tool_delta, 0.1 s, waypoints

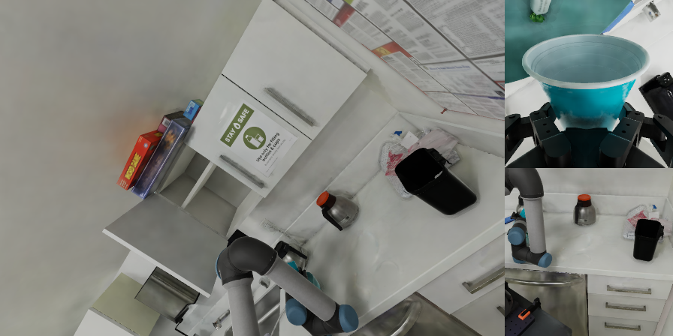R -432 545 1008, 1 14 99, -83 -55 9, 74. Camera 687, -12 8 99, 58 82 0

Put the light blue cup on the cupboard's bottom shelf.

R501500500500500499499
